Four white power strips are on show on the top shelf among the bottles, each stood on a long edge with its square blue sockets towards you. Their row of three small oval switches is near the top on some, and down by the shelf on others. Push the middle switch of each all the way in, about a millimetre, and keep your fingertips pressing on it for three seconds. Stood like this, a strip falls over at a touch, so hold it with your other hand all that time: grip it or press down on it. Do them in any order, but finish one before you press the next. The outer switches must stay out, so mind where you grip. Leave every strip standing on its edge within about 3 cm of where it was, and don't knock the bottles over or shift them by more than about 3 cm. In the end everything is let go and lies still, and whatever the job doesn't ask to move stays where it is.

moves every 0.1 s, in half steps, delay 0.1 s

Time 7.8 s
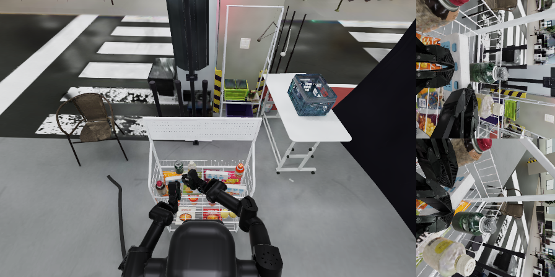C550 R457809419434548557565500576000e552744326 L445815411492548587600500510000e419773277

R523558475491500491500
R523558475491500491500
R523560475491500491500
R523560475491500491500
R523558475491500489500
R523558475491500489500
R523558475491500489500
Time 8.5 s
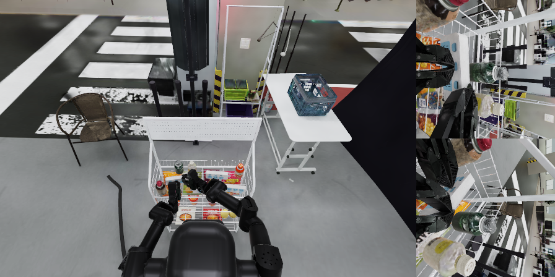C550 R457809419434548557565500576000e552744325 L446815411492548587600500510000e419773277

R523560475491500491500
R523560475491500491500
R523558475491500489500
R523558475491498489500
R523560475491498489500
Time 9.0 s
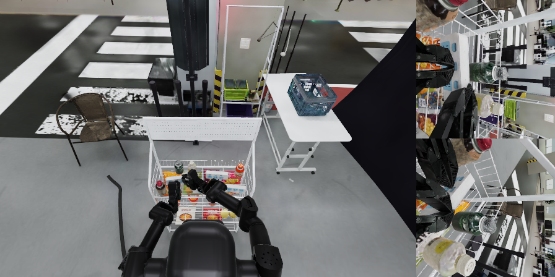C550 R457809419434548558565500576000e552744325 L446815411492548587600500509000e419773277

R523560475491500491500
R523558475491500491500
R523558475491500489500
R523558475491500489500
R523558475491500489500
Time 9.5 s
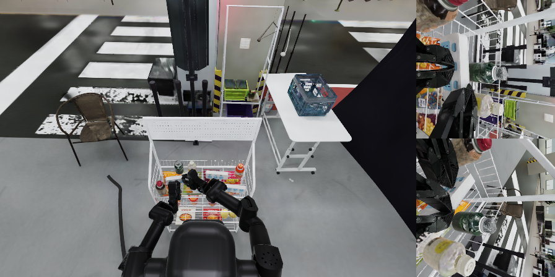C550 R457809419434548557565500576000e552744325 L446815411492548588600500509000e419773277

R523560475491500491500
R523560475491500491500
R523558475491500491500
R523558475491500489500
R523560475491500489500
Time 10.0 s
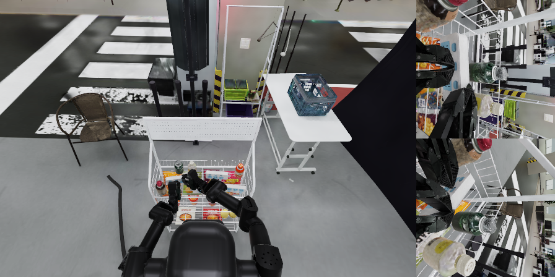C550 R457809419434548558565500576000e552744325 L446815411492548588600500509000e419773277

R523560475489500489500
R523558475489500489500
R523558475491498489500
R523558475491498491500
R523560475491500491500
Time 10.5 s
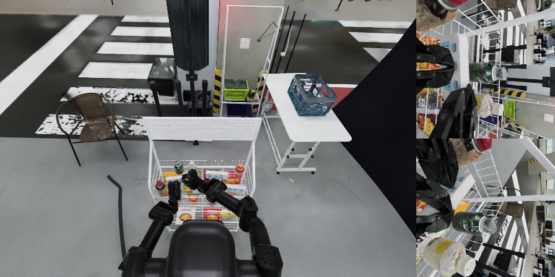C550 R457809419434548557565500576000e552744326 L446815411492548588600500509000e419773277

R523560475491500491500
R523558475491500491500
R523558475491500489500
R523560475491500489500
R520550479491500491500 L501502492
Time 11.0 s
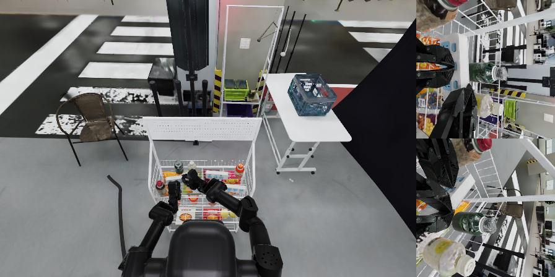C550 R457809419434548557565500576000e552744326 L446815411492548588600500510000e419773276

R516540482493500493500 L502502484
R508526487496500497500 L503498475500508500500
R501510494498498498500 L504498471498516500500
R499498496 L507492473496524501500
R498484498500500500500 L515486474494528501500
